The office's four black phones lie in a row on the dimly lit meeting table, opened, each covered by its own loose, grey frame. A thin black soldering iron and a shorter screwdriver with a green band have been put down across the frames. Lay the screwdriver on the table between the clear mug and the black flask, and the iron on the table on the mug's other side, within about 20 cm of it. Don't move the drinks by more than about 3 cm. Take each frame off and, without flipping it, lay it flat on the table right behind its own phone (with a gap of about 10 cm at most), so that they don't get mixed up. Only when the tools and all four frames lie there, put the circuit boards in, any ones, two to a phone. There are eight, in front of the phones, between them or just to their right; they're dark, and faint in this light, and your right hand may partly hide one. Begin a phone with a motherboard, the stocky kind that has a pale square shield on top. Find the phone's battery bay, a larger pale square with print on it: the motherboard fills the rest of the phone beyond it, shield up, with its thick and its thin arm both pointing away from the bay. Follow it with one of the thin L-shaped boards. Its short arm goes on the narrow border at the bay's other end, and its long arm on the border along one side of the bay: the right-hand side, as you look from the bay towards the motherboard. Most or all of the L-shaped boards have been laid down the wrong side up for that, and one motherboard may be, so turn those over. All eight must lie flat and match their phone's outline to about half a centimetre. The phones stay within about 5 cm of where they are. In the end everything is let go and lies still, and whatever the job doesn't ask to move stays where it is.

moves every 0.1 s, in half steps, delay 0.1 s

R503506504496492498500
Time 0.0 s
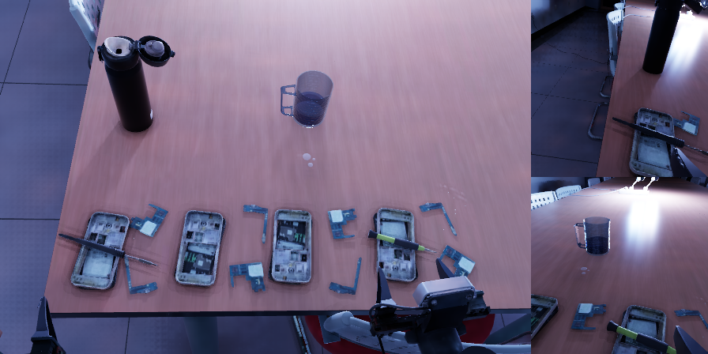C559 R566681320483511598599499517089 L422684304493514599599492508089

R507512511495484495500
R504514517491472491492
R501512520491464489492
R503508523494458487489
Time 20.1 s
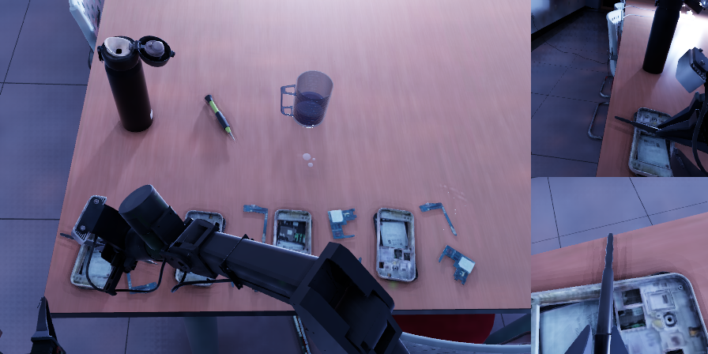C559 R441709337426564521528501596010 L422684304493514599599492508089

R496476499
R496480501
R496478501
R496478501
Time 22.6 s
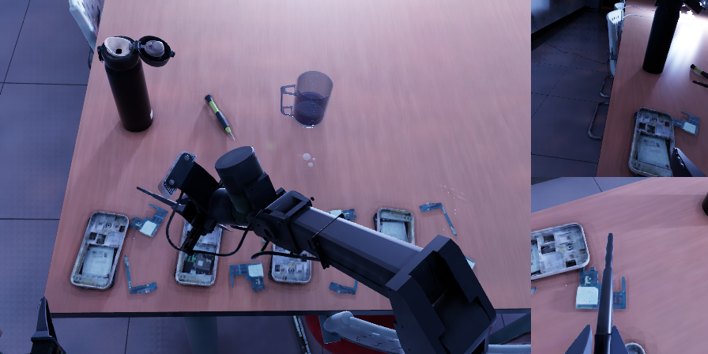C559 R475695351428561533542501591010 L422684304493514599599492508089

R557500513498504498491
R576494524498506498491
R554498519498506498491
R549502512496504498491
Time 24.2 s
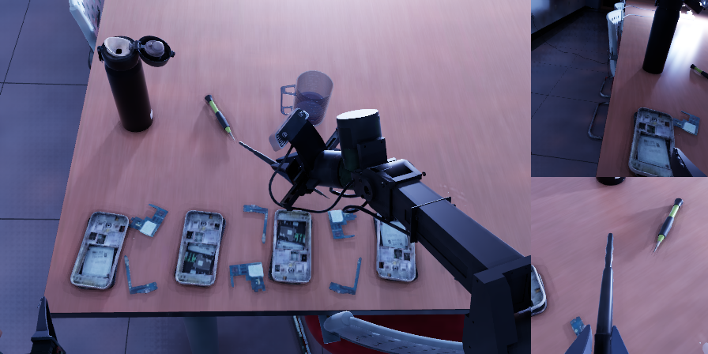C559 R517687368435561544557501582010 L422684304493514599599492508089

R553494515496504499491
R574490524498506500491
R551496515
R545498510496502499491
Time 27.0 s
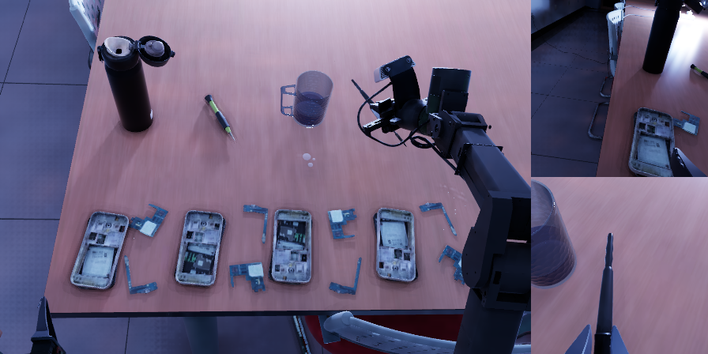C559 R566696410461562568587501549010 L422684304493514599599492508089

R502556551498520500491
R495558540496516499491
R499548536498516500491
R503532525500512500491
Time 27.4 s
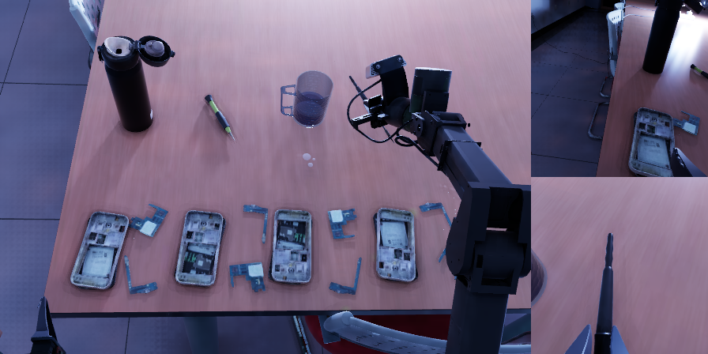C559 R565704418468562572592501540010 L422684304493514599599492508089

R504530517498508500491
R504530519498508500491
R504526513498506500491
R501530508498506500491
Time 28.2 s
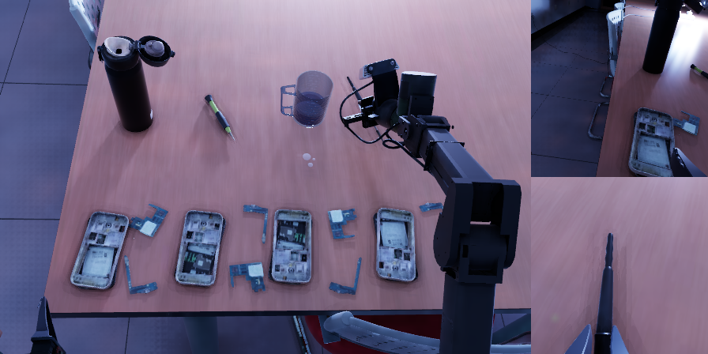C559 R565711423472561574594501534010 L422684304493514599599492508089

R504522502
R504528501
R504530499
R504528497
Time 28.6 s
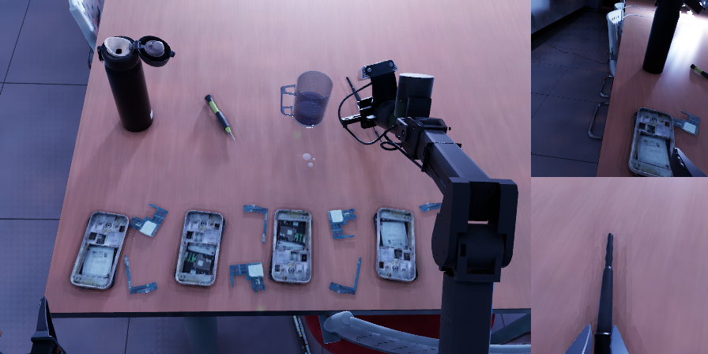C559 R565713424473561575594500534010 L422684304493514599599492508089

R504524497
R504520497
R504518497496502499514
R504518497496502499514
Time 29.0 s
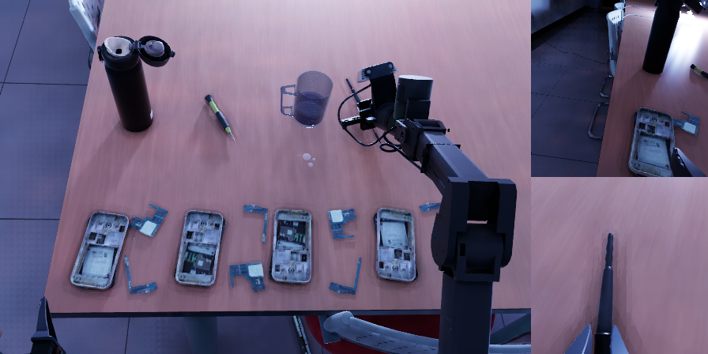C559 R565714424473561575594500534011 L422684304493514599599492508089

R504518497496502499512
R504514499
R502510498
R502506498
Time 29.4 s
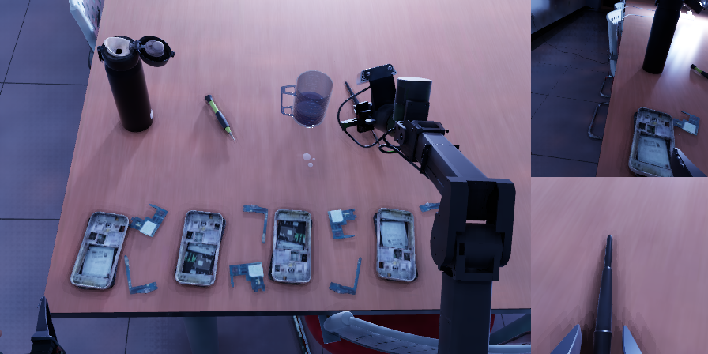C559 R565715424474562574594501533023 L422684304493514599599492508089

hold
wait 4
R500488500 L507506511492502501500
R500474500 L512512520484504502500
R500456498 L518514533475506503500
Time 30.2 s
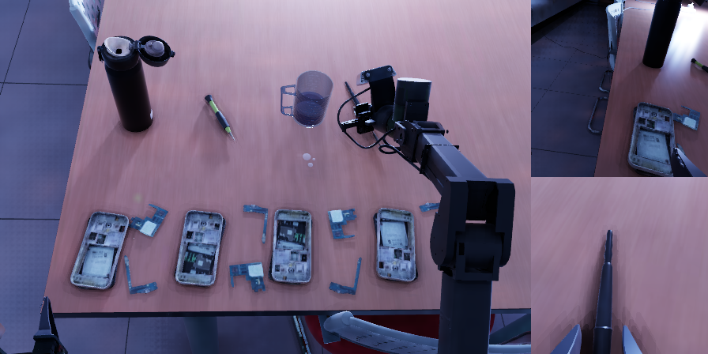C559 R565716423474563573594501533023 L423686305494519598599492507089

R501436496 L521512541471508504500
R489438472500504500505 L524516547469510506500
R478452449494506499505 L524518549467510508500
R466472435490508499511 L523518543471510506500
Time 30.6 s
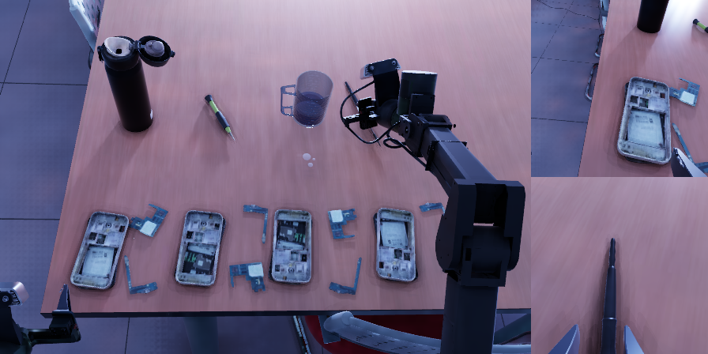C559 R565709419475564572595501531026 L427691312500540592600495503089

R461484430488508498509 L519516537473508505500
R464486431488510498505 L518518531473508505500
R468486433490512499509 L518520531473508505500
R468488433490512499509 L517522528473508505500
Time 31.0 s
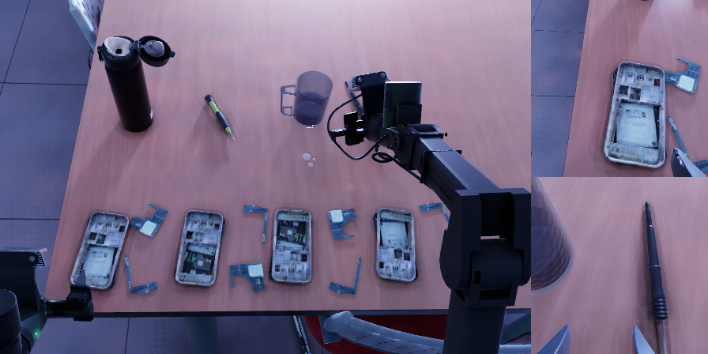C559 R558707406480571568596503526037 L431694319503556583600497498089

R466490431488512498506 L517522528473508505500
R477490457494508499500 L512514516483506504500
R479490457494508499509 L514516516481506504500
R475494444492508499508 L517518522477506503500
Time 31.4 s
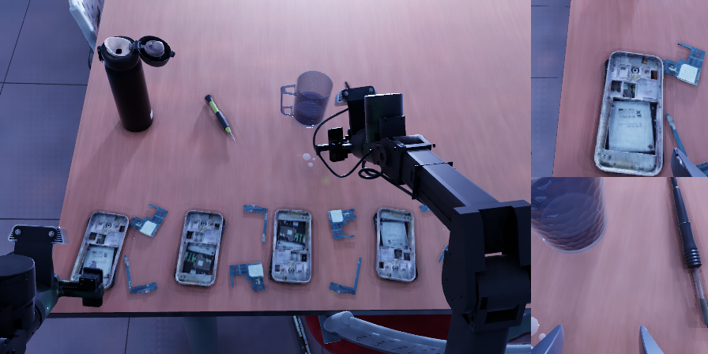C559 R552706395484575564598503521046 L434698324505567574600499494089

R470492432488510498505 L519520527473508503500
R474490454492506501500 L512516514481506504500
R478494455492508499509 L513516512481506504500
R477496445490510499509 L516518518477506503500
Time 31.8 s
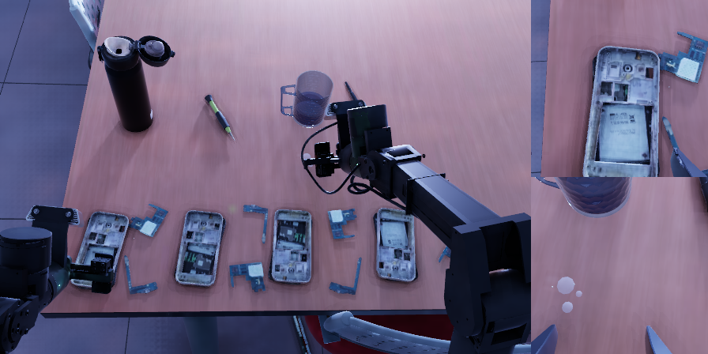C559 R546705384487579559599504517054 L436700329506576564600500491089

R469496429488512498505 L517520524475508503500
R476494453492508499500 L511514511482506502500
R482494453492510499509 L509512505486506502500
R479496443490510499509 L511510507486506502500
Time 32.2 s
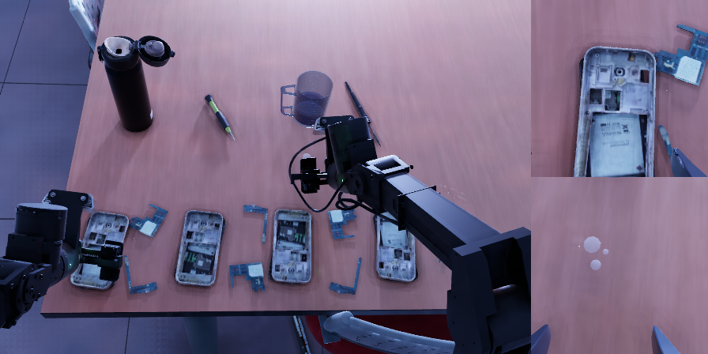C559 R541705374491583555599504511062 L438703333506583555599500488089

R471496430488510496505 L513512510486506502500
R478496453492508499500 L508508503490504501500
R482498453490510499509 L504504497494502499500
R479498443490512497509 L503500494
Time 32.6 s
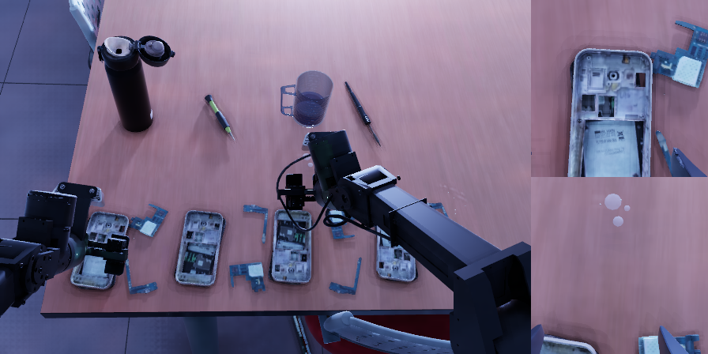C559 R536705364494587550600503507070 L440705335507587549599500486089

R471498428486510496505 L502500496
R480498449490508499500 L502500496
R487498456492510497508
R486498454492510497508
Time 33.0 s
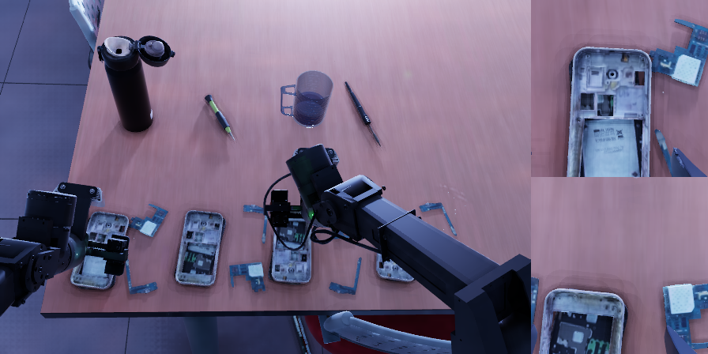C559 R531705354497590544600503501078 L440705335507587549599500486089

R480498449492508497505
R485498458492506499500
R494498471494506497500
R497496475496506498505
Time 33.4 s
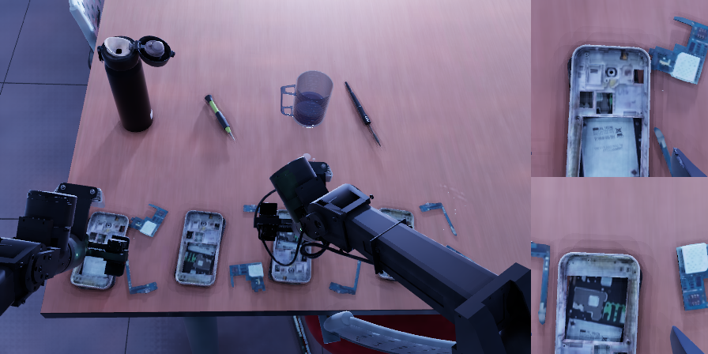C559 R528705346499592539600502497084 L440705334507587548599500486089

R495496479498504498505
R496496481498504498500
R498498484
R500498484497504496500
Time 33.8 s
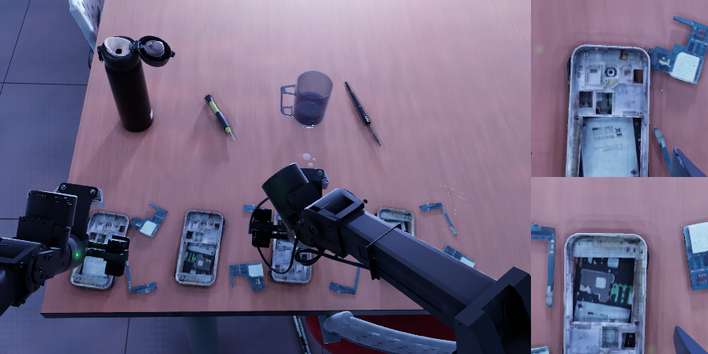C559 R526704342500593538600502495088 L440705334507587548599500486089

R498496484
R498496484
R499496492
R502496496
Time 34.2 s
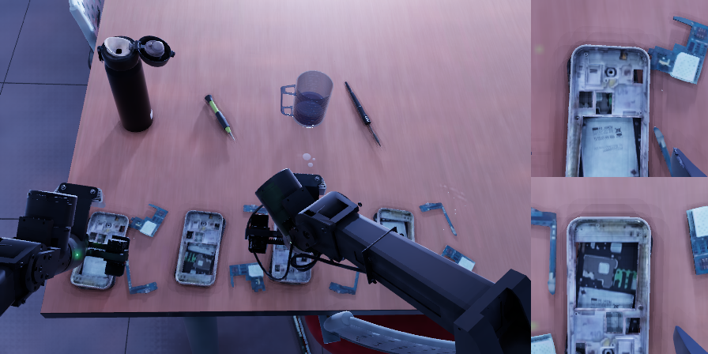C559 R525704339501593536600501494088 L440705334507587548599500486089

R504496499
R504496499
R504496499
R506496499
R504498501
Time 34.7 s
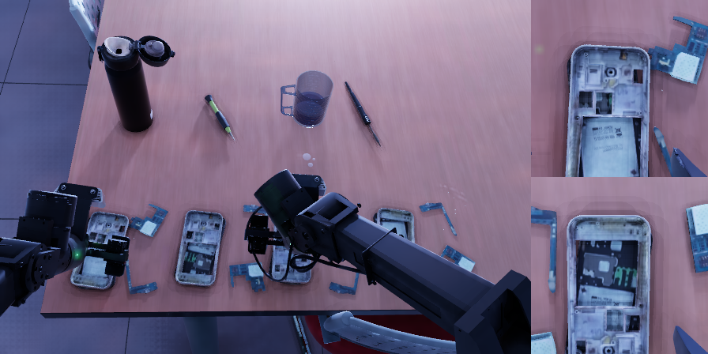C559 R525704339502593536600501494088 L440705334507587548599500486089

hold
hold
hold
R501520508 L501520508
R502540516 L504540515
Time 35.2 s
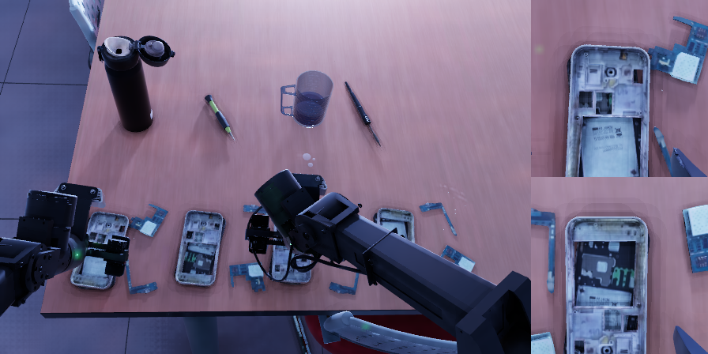C559 R525704339502593537600500494088 L440705335507587548599500486089

R502548518 L504548517
R500542518 L504542513500498500500
R496532512 L503532510
R497530508 L501528506
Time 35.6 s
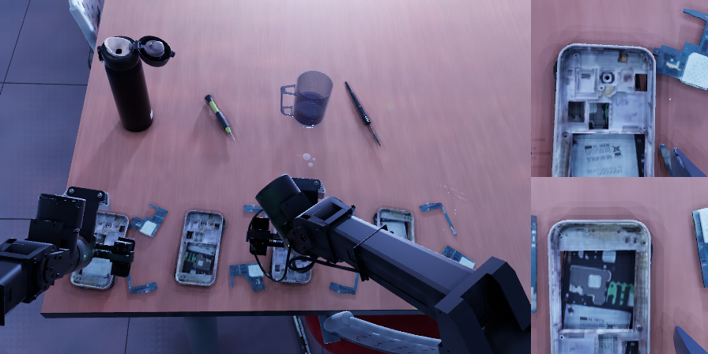C559 R526712341503593536600499493088 L441712337507588547599500486089

R498522504 L498520502
R496516503 L498514502
R496508503 L498508502
R498506502 L498508500
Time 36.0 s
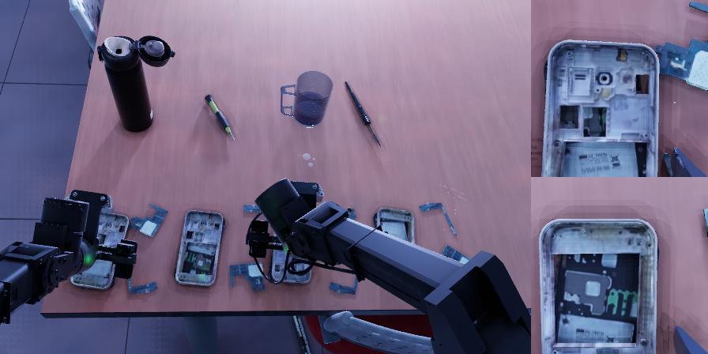C559 R526715342503593537600500493088 L441715337507588548599500486089

R500504502500498500460 L498506500500498502460
R498504502500498500460 L498506500500498502460
R498504502500498500460 L498504500500500502460
R500504502500498500460 L498504500500500500460
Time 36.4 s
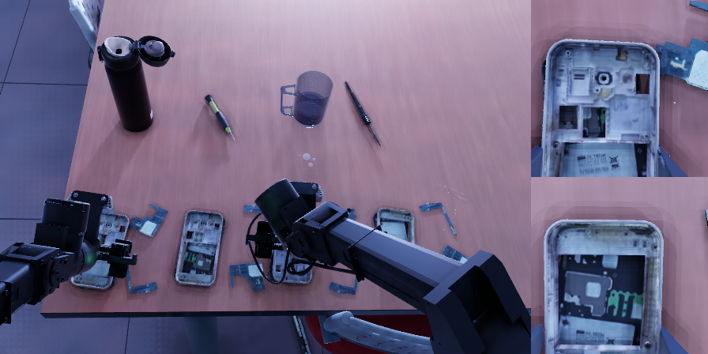C559 R526715342503593537600500494068 L441716337507588548599500486069

R500502502500498502460 L498504500500498500460
R498504500500500502460 L498504500500498500460
R498486498 L498486500
R498468498 L498468500
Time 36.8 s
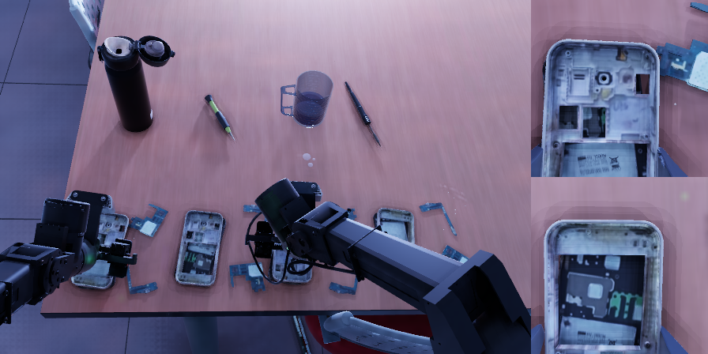C559 R526715342502593537600500495068 L441716337507587548599500486069

R500454498 L498454500
R500446502 L498448500
R500464498 L498468498
R501482496 L499486496
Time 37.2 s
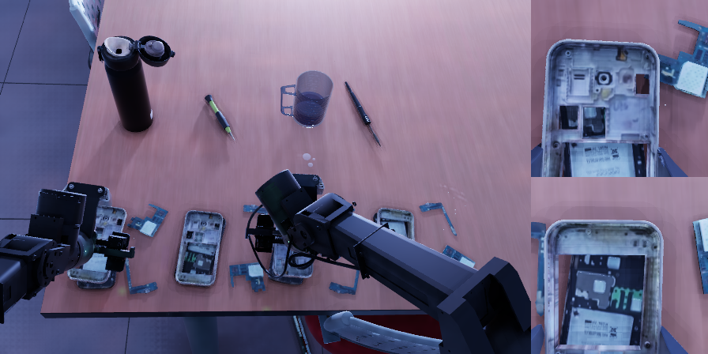C559 R526709342502593537600500495068 L441709338507587548599500486069

R500492498 L498494498
R500492500 L498492500
R498492500 L498492500
R498494500 L500492500
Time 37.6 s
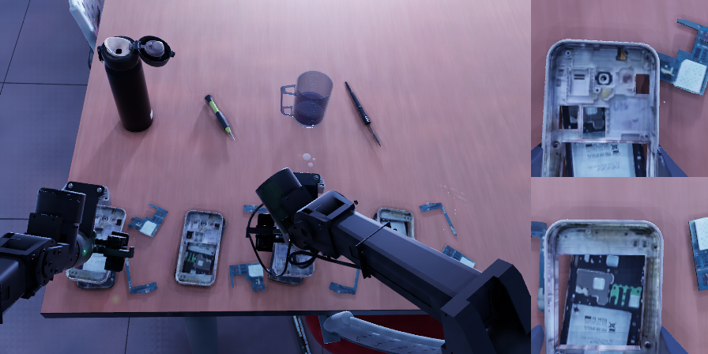C559 R526708342503593537600499495068 L441709337507588547599500486069

R500496500 L500494500
hold
hold
hold
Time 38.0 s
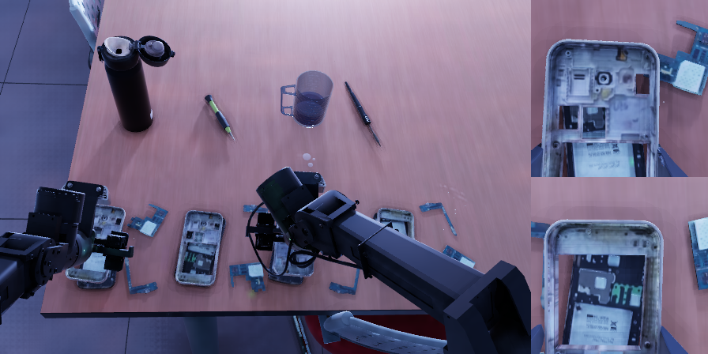C559 R526707342502593537600500494068 L441708337507588548599500486069

hold
R499502524 L499500526
R498502550 L500502550
R499506570 L499506568
R501508575 L501510571500502500490
R499508572 L501510571
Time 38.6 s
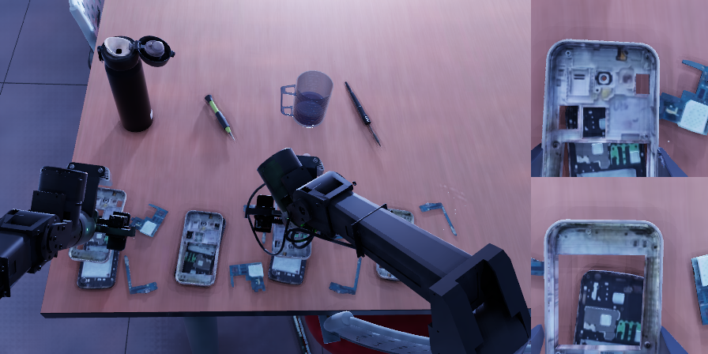C559 R525707352502593537600501493068 L441707347506587549599500488069

R499508572 L501510571
R499510572 L501510573
R497510574 L503512573498504500490
R497512570 L504514567
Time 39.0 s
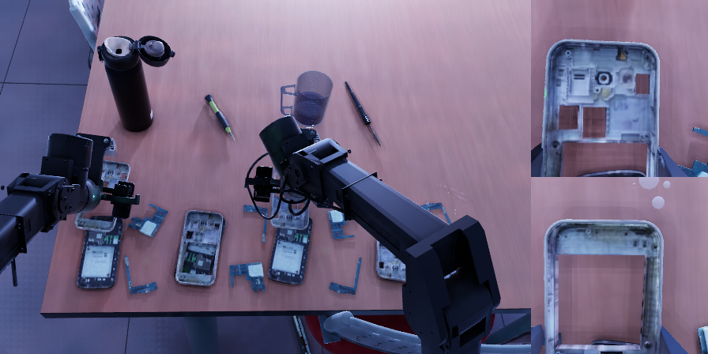C559 R524708367501593537600501493068 L440708362506587549599501487069

R498514560 L503516559
R501514540 L503514539
R500512530 L502514529
R498512528 L503514527
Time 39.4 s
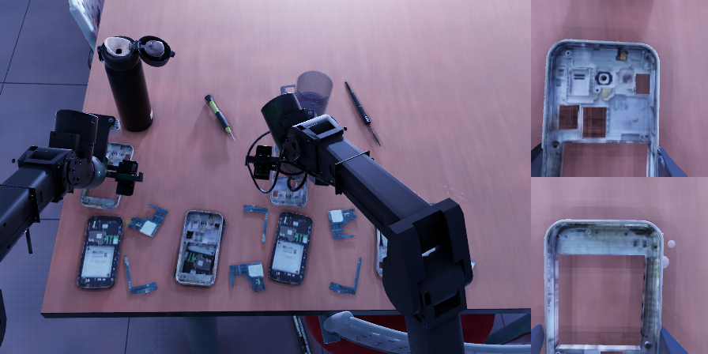C559 R525710378502593537600501493068 L440710373506587549599501487069

R497510520 L504512519
R500514514 L502516512
R500514516 L502516512
R498516516 L504518515
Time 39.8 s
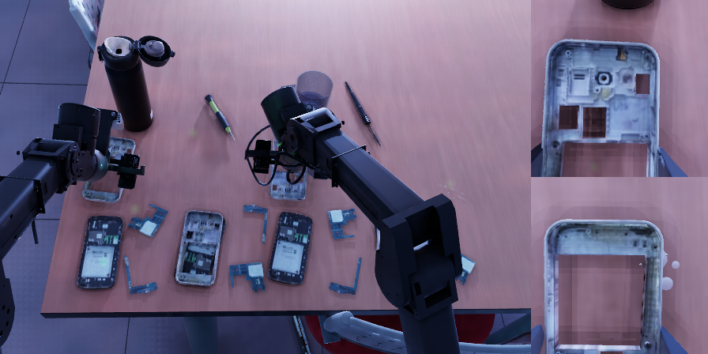C559 R524711381502593537600501493068 L440712377506587549599501487069

R499512510 L503512508
R499514504 L504514502
R500516502 L504516501
R500520502 L504520501
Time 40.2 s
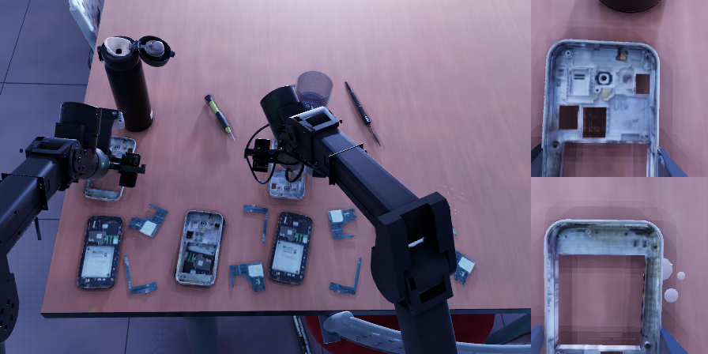C559 R524713383502593536600501493068 L440713378506587548599501487069

R500520502 L504520501
R498518502 L504518501
R498512504 L504512501
R500508502 L504510501
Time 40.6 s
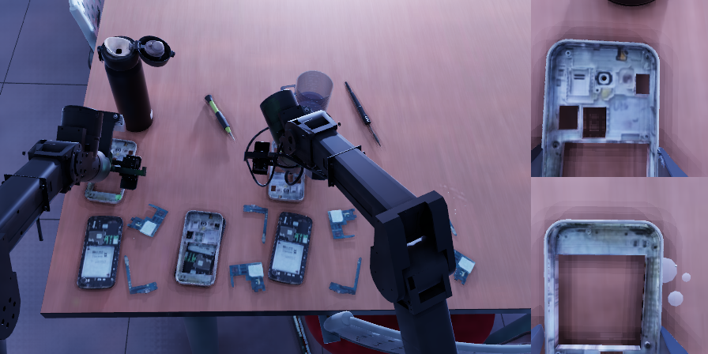C559 R524715383502593536600501494068 L440716378506587548599501487069

R500506502500500498514 L504508501500504498514
R498506502500500498514 L504508501500504498514
R500504502500500498512 L504506501500504498512
R502502502 L504508499
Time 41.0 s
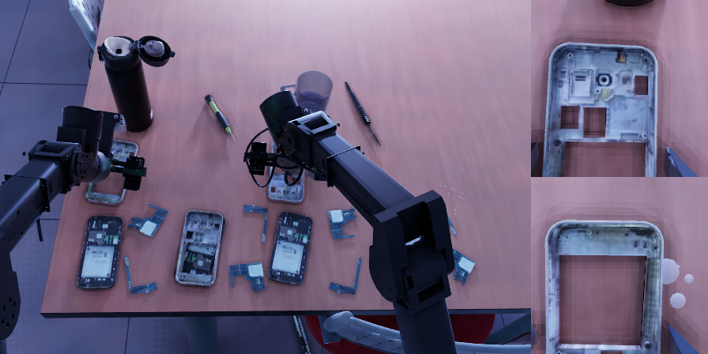C559 R524716383502593536600500494080 L440716378506587549599500486080

L502506498
hold
hold
hold
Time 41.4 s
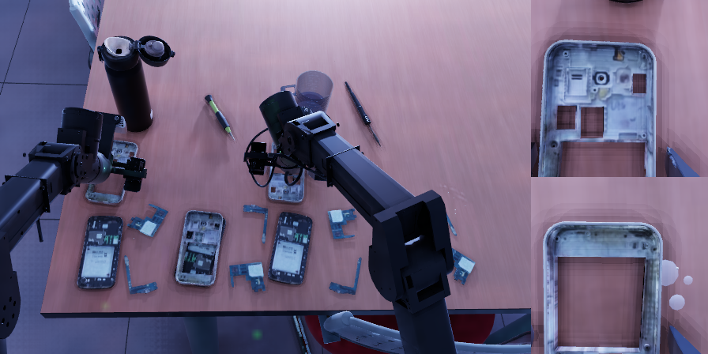C559 R524716383502593536600500493081 L440717378507587548599500485081

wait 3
R502488500 L500488500
R500476500 L500476500
R500462498 L500464488
R501454496 L497456477
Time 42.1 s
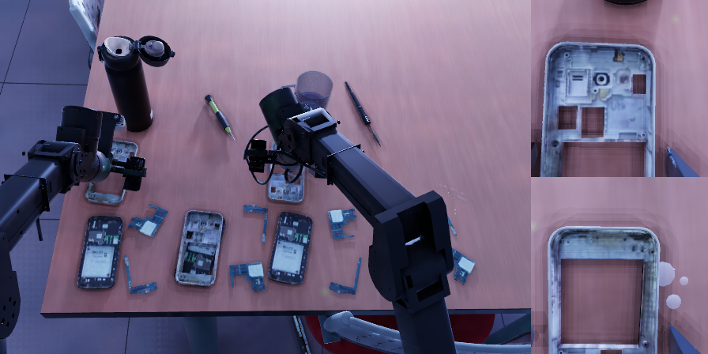C559 R524714383503593536600500493081 L440715378507587548599500485081

R518456482496500499500 L501456464
R532458470494500501500 L504462454
R548472456490500503500 L519472450
R557486449485502504500 L532476454500498500500
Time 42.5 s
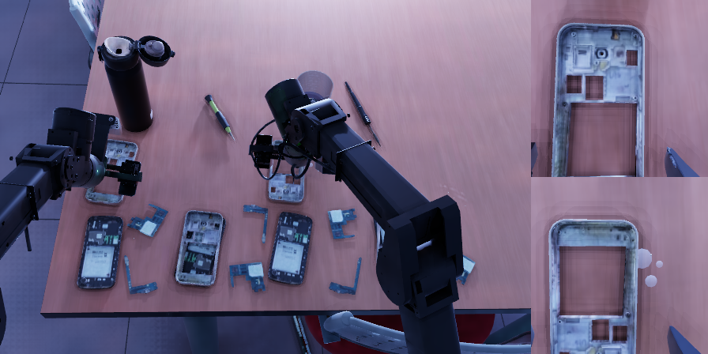C559 R528707380503594534600499493081 L441709371508588548599500484081

R552490452487500504500 L535480462
R551492452487500504500 L543484461502494502500
R553494450487500504500 L550486458502494502500
R551496450485498504500 L558486457502494500500
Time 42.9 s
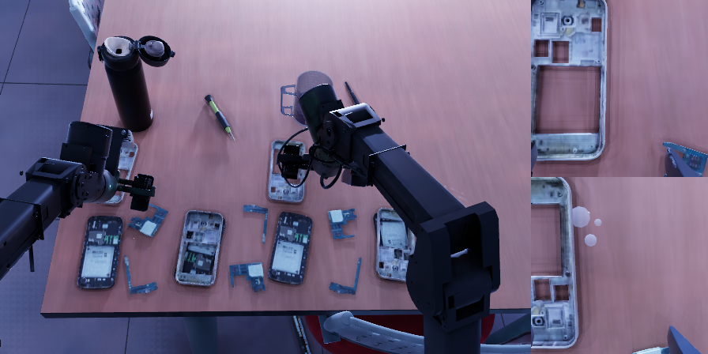C559 R540706372503597526600499491081 L448707362507588547599500485081

R551496448485498504505 L556488459504494501500
R555496449485500504505 L556490459504492501500
R553496448485500504500 L558490459502492500500
R553496446485500504500 L558488459502492500506
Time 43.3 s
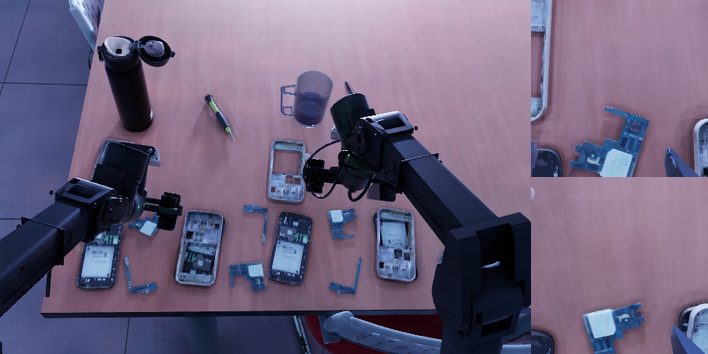C559 R550705363503598518599499490085 L460706354507588547599500486081

R553498444485498504500 L556490459502492500506
R553498446485498504500 L554494456502492500500
R549498452485498504500 L550494458502492502500
R542498455487498504500 L543492465502494502500
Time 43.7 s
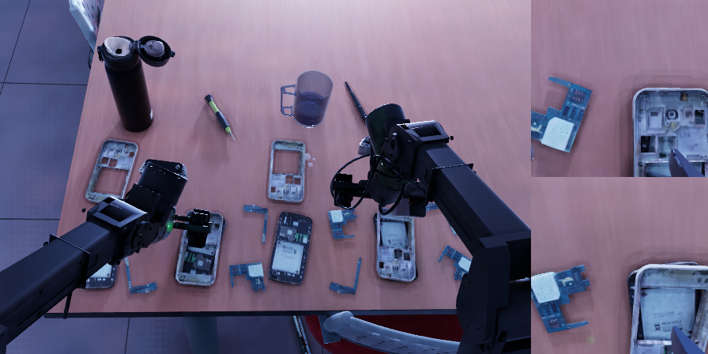C559 R562705354502600509599499489085 L472706346506588548599500488086

R533498460490498503500 L534492472500494502500
R524498467492498503500 L523494477500494502500
R517500476492500503500 L516494482502494502500
R513500479493500505500 L514494488
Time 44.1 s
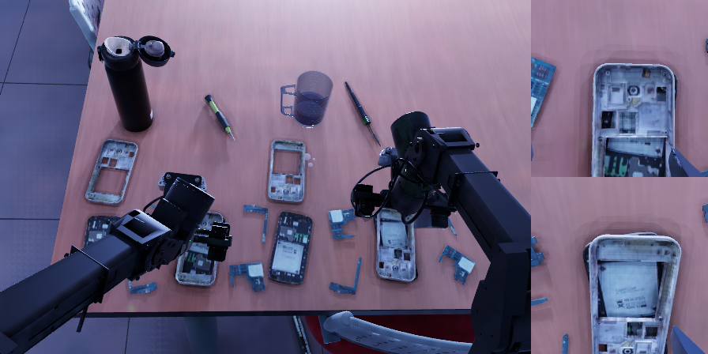C559 R569704349502600504599499488085 L479706341505588548599500489086

R509500479493500505500 L509494489
R508498481496498503500 L507494489
R507498481496498503500 L507494489
R506498483 L507494489
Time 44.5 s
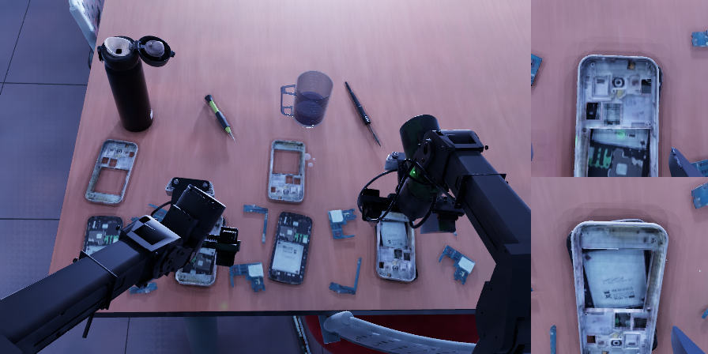C559 R572704346501600501599499489085 L482705339505587548599500490086

R508500483496500503500 L507494491
R506500485496500503500 L505494493
R500500488 L501494496
R495498489 L498494500
